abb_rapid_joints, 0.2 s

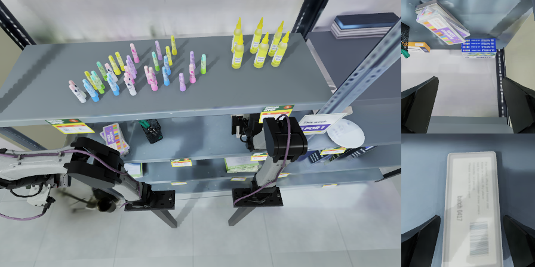R joints 0 98 22 49 -6 -3, 374 -212 27, 89 11 -45, 12 -99 -1, 87. L joints 91 93 89 -86 27 -89, 102 515 228, 46 1 -89, -2 100 0, 87. Camera -199 15 880, 52 -1 -85, -3 -100 -1
T_ROB_R: MoveAbsJ [0.5,97.5,21.8,48.6,-5.7,-2.6], vmax, fine, tool0;
T_ROB_R: g_MoveTo 87.0;
T_ROB_L: MoveAbsJ [91.3,93.1,89.2,-86.4,27.4,-89.4], vmax, fine, tool0;
T_ROB_L: g_MoveTo 87.0;

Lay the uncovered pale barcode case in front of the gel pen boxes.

T_ROB_R: MoveAbsJ [0.3,99.4,21.6,51.4,-5.9,-2.6], vmax, fine, tool0;
